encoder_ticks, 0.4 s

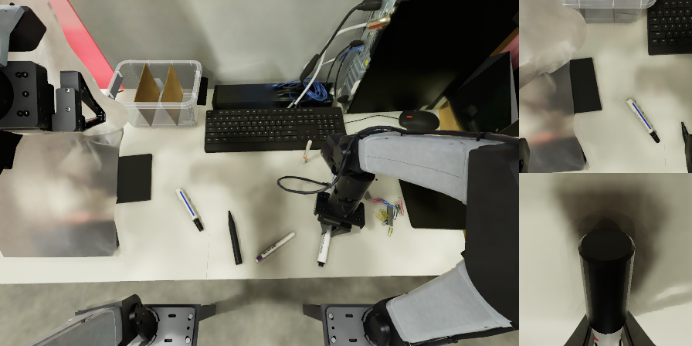R joints 12 102 52 -58 -10 28, 193 -160 14, -34 10 -94, -30 -95 0, 17. L joints 13 76 99 -84 6 10, 271 275 325, 48 0 -88, 2 -100 1, 98. Camera 53 5 572, 47 0 -88, 0 -100 0
2186,3209,2641,1383,1937,2370,17,2196,2915,3174,1087,2115,2163,98

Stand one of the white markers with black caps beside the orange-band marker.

2200,3153,2657,1338,1953,2380,10,2196,2915,3174,1087,2115,2163,98
